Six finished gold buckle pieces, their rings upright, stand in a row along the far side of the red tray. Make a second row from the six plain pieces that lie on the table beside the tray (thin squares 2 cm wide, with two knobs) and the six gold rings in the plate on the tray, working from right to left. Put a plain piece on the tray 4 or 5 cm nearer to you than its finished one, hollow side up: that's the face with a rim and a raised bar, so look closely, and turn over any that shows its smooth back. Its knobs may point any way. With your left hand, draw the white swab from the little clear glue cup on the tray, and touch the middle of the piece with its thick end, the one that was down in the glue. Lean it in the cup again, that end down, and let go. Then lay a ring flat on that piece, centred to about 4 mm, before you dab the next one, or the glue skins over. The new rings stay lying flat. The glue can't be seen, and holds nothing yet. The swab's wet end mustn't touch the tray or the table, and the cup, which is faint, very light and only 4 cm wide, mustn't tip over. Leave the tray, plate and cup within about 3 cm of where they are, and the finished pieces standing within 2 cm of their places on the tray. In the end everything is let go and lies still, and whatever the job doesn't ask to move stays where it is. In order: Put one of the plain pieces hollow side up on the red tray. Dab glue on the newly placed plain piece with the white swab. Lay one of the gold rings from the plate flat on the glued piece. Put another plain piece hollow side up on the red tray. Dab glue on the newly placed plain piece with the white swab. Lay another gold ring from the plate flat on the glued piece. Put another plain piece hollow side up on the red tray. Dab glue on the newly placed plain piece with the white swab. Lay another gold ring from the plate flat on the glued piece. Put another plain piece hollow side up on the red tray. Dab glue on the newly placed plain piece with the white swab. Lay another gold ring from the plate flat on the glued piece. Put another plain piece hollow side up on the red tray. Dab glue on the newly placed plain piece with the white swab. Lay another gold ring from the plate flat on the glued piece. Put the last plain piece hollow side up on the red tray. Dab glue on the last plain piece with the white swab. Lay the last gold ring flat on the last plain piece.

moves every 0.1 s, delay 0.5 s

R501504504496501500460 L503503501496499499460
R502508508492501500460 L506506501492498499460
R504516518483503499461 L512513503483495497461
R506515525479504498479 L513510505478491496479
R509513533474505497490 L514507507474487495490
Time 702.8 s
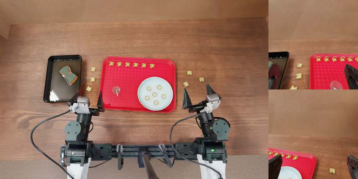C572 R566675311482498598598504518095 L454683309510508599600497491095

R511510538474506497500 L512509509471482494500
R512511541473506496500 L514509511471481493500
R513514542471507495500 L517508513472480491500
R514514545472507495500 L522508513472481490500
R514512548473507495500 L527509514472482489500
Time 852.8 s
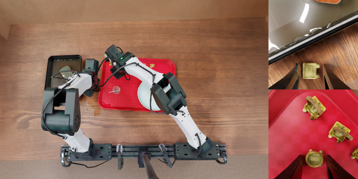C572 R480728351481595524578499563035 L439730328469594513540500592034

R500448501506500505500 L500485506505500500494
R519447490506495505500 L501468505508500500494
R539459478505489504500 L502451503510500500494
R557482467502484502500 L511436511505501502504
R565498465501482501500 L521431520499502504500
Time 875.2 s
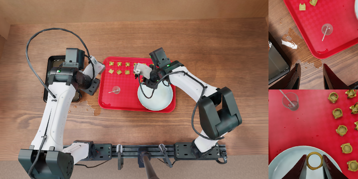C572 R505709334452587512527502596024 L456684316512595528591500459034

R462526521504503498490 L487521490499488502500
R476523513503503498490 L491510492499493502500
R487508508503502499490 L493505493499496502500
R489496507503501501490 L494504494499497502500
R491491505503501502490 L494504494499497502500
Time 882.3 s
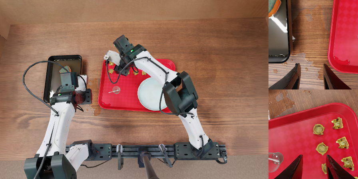C572 R479711348456589512531502595034 L443706311499594533600500502034

hold
hold
hold
hold
hold
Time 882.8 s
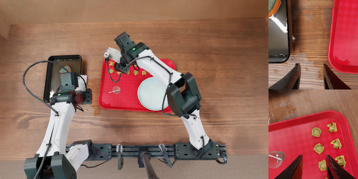C572 R479706349454588515530500595034 L443706311499594533600500502034

hold
hold
hold
hold
hold
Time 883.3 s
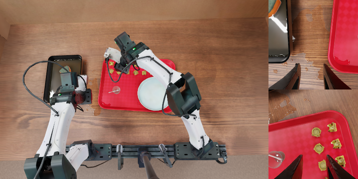C572 R479706349454588515530500595034 L443706311499594533600500502034

hold
hold
hold
hold
hold
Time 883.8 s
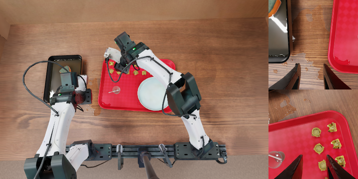C572 R479706349454588515530500595034 L443706311499594533600500502034

done
